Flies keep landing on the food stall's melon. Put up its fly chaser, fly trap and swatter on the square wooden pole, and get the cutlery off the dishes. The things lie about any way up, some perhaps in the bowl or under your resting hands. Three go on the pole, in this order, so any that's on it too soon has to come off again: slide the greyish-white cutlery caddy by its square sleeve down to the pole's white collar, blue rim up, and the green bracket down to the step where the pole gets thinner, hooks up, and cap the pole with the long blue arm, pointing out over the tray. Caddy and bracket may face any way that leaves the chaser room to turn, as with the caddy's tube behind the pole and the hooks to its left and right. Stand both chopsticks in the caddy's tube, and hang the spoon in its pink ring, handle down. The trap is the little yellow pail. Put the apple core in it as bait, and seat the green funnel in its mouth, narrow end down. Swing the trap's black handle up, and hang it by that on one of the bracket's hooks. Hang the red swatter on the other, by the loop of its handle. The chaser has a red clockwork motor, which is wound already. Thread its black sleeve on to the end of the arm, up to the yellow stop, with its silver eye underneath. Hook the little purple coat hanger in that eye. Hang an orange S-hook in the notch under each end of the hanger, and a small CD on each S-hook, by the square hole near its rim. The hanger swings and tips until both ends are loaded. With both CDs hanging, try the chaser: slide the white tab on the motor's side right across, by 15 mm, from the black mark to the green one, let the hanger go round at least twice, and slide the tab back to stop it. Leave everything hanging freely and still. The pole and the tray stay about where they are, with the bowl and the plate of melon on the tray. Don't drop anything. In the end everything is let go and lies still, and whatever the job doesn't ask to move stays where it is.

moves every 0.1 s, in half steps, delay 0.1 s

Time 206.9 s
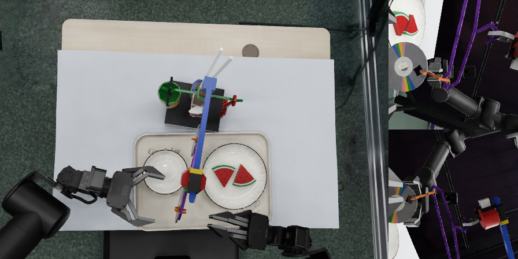C585 R523680206405483528522528593013e592628148 L498685218597509476479474406094e409631176

L482500503
L488500503
L494500502
L498500500
hold
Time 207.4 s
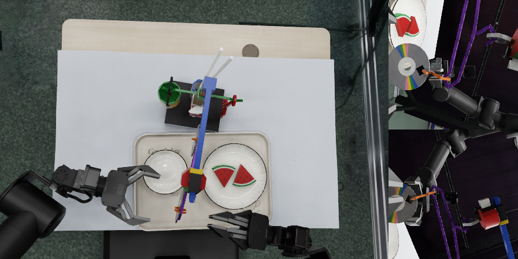C585 R523680206405483528522528593013e593627148 L496685218597509476479474406094e407630176

hold
R498492504490500501500 L500492502490496503500
R495482508482498499500 L500482504482496505500
R493466511468496500486 L502466504473496508460
R491454515458496501486 L506454506465492509460
R487444515450494500495 L508444505459492511460
R485438517444492500500 L508442505455492511460
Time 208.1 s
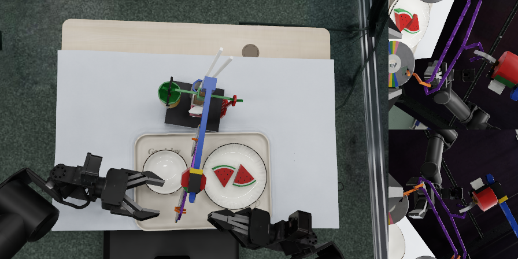C585 R522673211405492531522554581000e605618148 L497678220597510480487450414058e400625176

R485432519444492502500 L509438507455492511460
R486432523444492500500 L509438509453492514461
R486434521444492500500 L507436512455492513477
R486434523446492500500e539454543 L507436514455492511493
R486438525450492500500e529464540 L507440512457492511500
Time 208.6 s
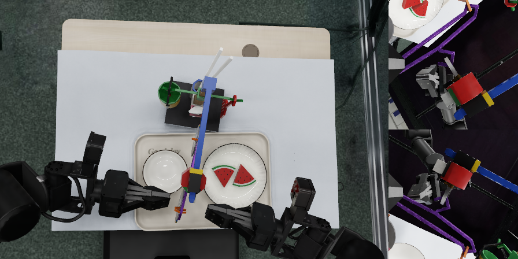C585 R519660216404507527519587546000e622602157 L500664222598513483501419442000e393618178

R488438527452494500500 L507442514459494513500
R492450523460496499500 L507446512461494511500
R493458519470496500500 L505448514463492509500
R495472512478496500500 L505458510469494508500
R497480512486496499500 L503468510477496508500
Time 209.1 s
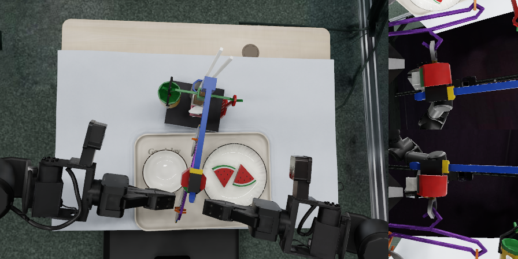C585 R516646222403517517517598503000e628595166 L502649224597517484514403483000e391616183

R499490508 L500480506484496505500e502502504
R500498504 L500488502488498503500e502502500
L502492502494498500500
hold
hold
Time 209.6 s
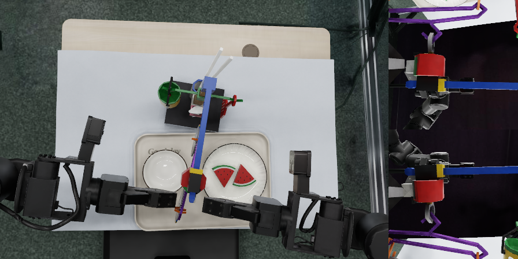C585 R516644223403517515517598499000e628595168 L503644225597518485517402494000e391616184

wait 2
R486500503
R474500504
R472496504
R478496504
R482496503
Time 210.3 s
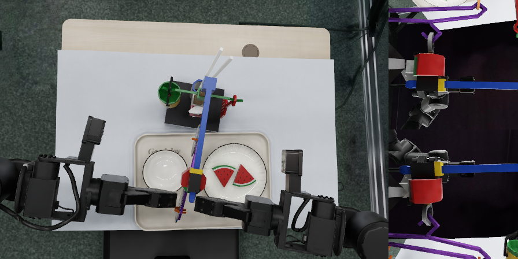C585 R512644223403518515518598498000e626599168 L503644225597518485518402494000e391616184

R482496503
R482498503
R482498503
R490498503
R496498500
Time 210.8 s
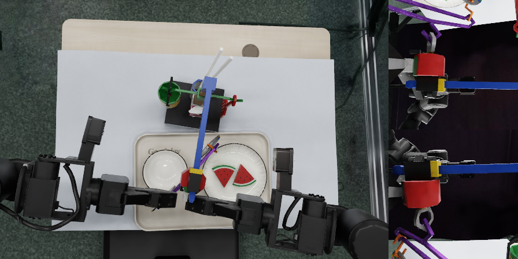C585 R508644224403518515518598499000e624603168 L503644225597518485518402494000e391616184

R512498499
R522498496
R524500498
R512498497
R510498499
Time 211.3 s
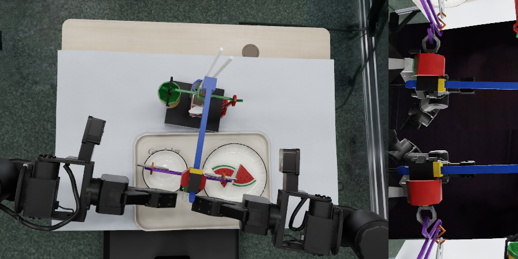C585 R511644223403518515518598499000e626600168 L503644225597518485518402494000e391616184

R512496497
R514498499
R514498497
R514498499
R510498499
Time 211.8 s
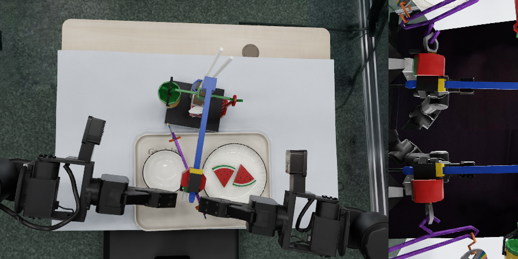C585 R515644223403518515518598499000e628596168 L503644225597518485518402494000e391616184

R504498500
hold
hold
hold
hold
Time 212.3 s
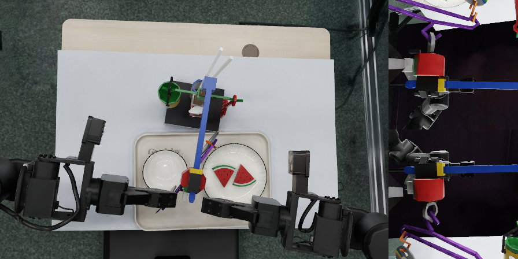C585 R516644223403518515518598499000e628595168 L503644225597518485518402494000e391616184

hold
hold
hold
hold
hold
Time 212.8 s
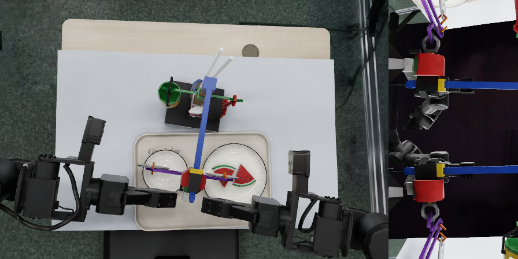C585 R516644223403518515518598499000e628595168 L503644225597518485518402494000e391616184

hold
hold
hold
hold
hold
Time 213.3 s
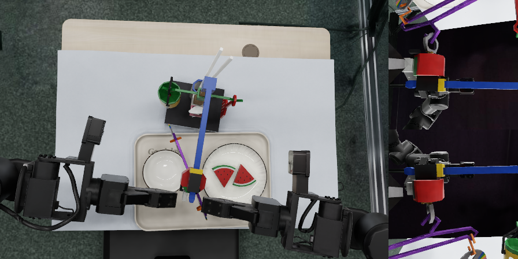C585 R516644223403518515518598499000e628595168 L503644225597518485518402494000e391616184

hold
hold
hold
hold
hold
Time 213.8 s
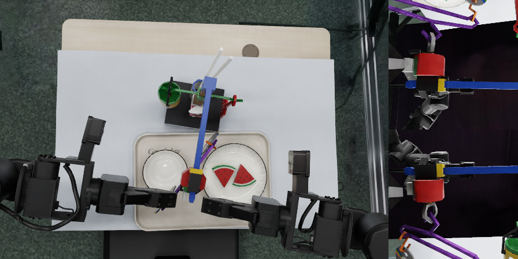C585 R516644223403518515518598499000e628595168 L503644225597518485518402494000e391616184

hold
hold
hold
hold
hold
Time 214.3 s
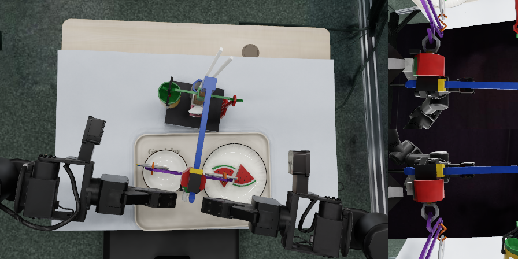C585 R516644223403518515518598499000e628595168 L503644225597518485518402494000e391616184

hold
hold
hold
hold
hold
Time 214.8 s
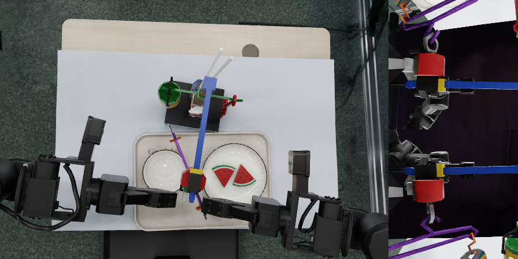C585 R516644223403518515518598499000e628595168 L503644225597518485518402494000e391616184

hold
hold
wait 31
L512500497
L524502494
L522498494
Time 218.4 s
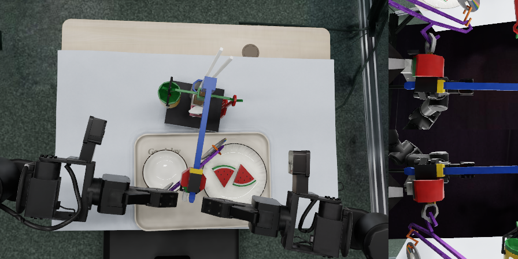C585 R516644223403518515518598499000e628595168 L504645225597519485518402494000e392616184

L516498497
L516498499
L512498497
L512496497
L516498497
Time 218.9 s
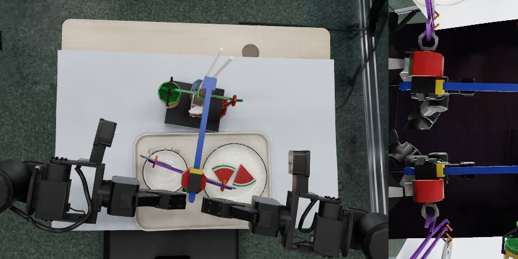C585 R516644223403518515518598499000e628595168 L507645224597519485518402494000e394619184

L514496497
L512496497
L514498499
L514498499
L508498499
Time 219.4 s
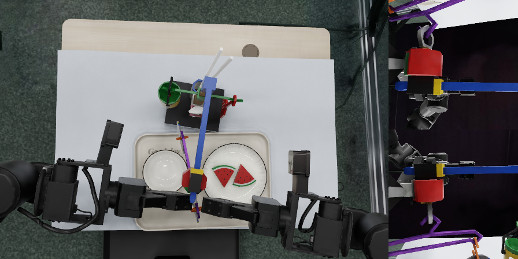C585 R516644223403518515518598499000e628595168 L510645224597519485518402494000e395620184

hold
hold
hold
hold
hold
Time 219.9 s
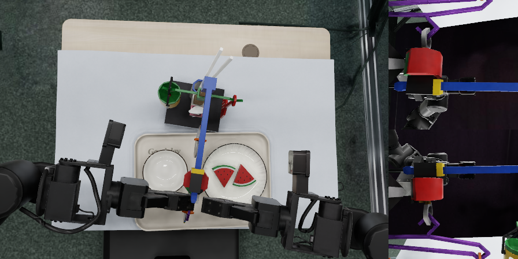C585 R516644223403518515518598499000e628595168 L511645224597518485518402494000e396620184

hold
hold
hold
hold
hold
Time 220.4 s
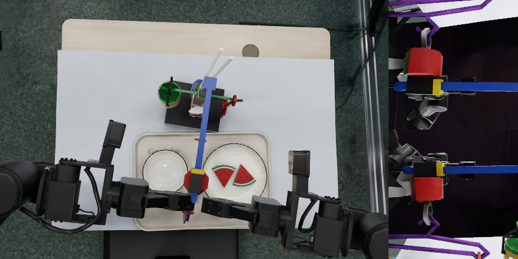C585 R516644223403518515518598499000e628595168 L511644224597518485518402494000e396620184

hold
hold
hold
hold
hold
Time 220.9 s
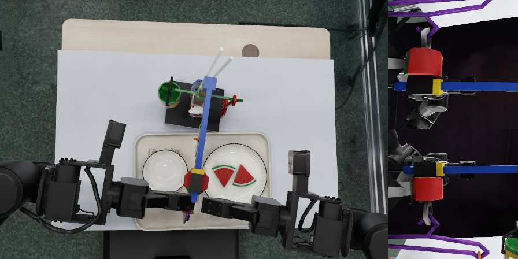C585 R516644223403518515518598499000e628595168 L511644224597518485518402494000e396620184

hold
hold
hold
hold
hold
R520496496 L478496504
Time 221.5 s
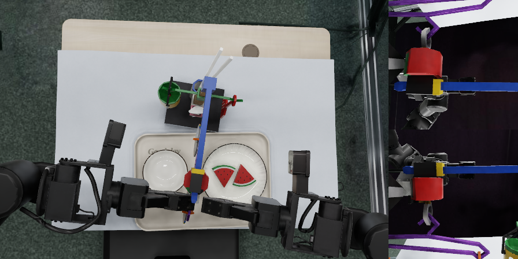C585 R516644223403518515518598499000e629594169 L511644224597518485518402494000e395620184

R540492495 L458492507
R554494492500500500540 L444494508500500502540
R557494488500500500540 L442492506500502502540
R559496485500500498540 L438492509500502502540
R553496484498500498530 L443494510500500502531
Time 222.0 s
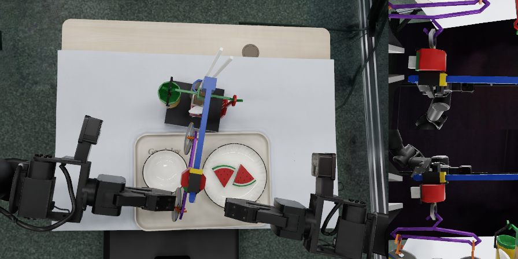C585 R526642222403516516516599500030e633580173 L502642225597518484517402494029e390614184

R545500483498498496518 L450496508500498502519
R525504486498498496508 L472498502500500502509
R519500490 L476500502
R522494496 L474498502
R524498496 L474498504
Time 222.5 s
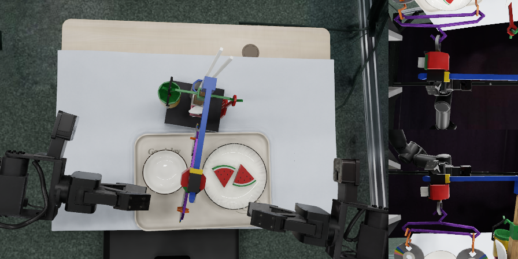C585 R536640219403517516517599499059e633561188 L491640227597518484517402494060e385608184

R520498496 L478500502
R518500499 L482500501
R516498499 L482500501
R516498501 L482500499
R516498499 L482502501
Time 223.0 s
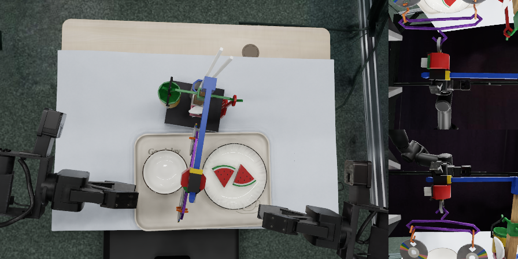C585 R540639218403517515517599499059e632556191 L486639228597518485517402494060e383604183

R512500499 L488502499
R506502502 L494502498
L496502498
hold
hold
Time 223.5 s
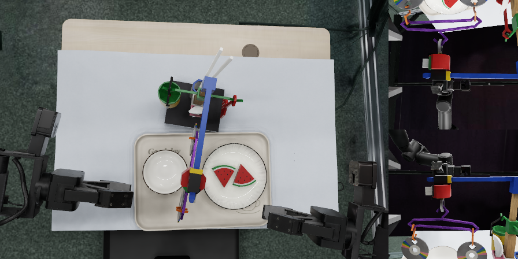C585 R542639218403517516518598499059e632554192 L485639228597518485518402494060e382603183

hold
hold
hold
hold
hold
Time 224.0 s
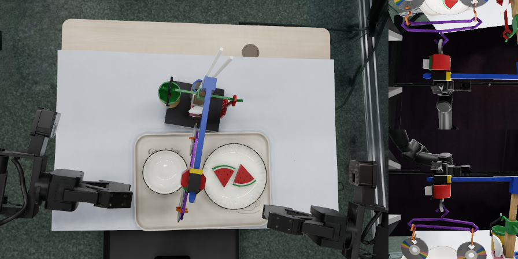C585 R542639218403517516518598499059e632554192 L484640228597519484518402494060e382603183

hold
hold
hold
hold
hold
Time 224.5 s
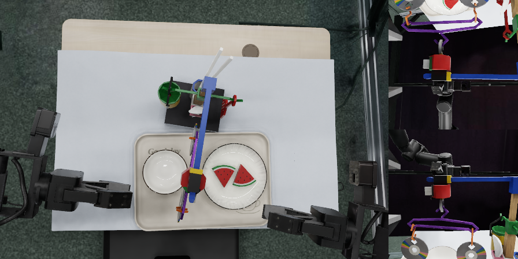C585 R542639218403517516518598499059e632554192 L484640228597519484518402494060e382603183

done
